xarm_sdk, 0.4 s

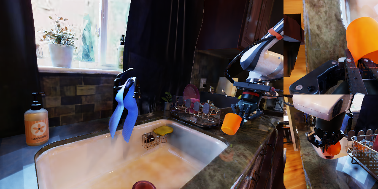R 317 -182 303, 3 44 -90, 100 -4 1, 7. Camera 140 574 516, 76 -62 -18, -62 -78 8
arm.set_servo_cartesian([317.2, -181.9, 303.4, 179.3, -26.1, 87.9])
arm.set_gripper_position(72)

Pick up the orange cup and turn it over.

arm.set_servo_cartesian([319.6, -189.5, 289.0, 180.2, -26.9, 88.8])
arm.set_gripper_position(0)
